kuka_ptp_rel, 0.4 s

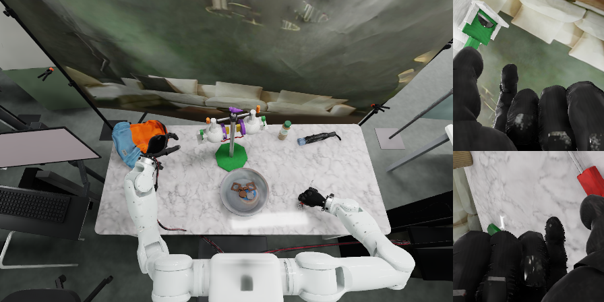R joints -77 -12 33 -81 -98 4 -50, 357 -391 73, 33 -19 -93, -51 -86 0, 28, tips -25 -147 182, -19 -175 176, -14 -128 91, -2 -131 77, 6 -133 70. L joints 79 -62 -107 -102 25 -8 -36, 536 272 380, 21 -91 -35, 97 23 -2, 28, tips -34 145 196, -17 171 192, -29 126 96, -17 127 82, -2 122 75. Camera 47 55 1313, 43 -1 -90, -1 -100 0

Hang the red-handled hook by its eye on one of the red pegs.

R: PTP_REL {A1 0.17, A2 -2.31, A3 -0.31, A4 2.77, A5 -0.98, A6 0.42, A7 -0.51}
R: GRIP(30.8)
L: GRIP(31.0)
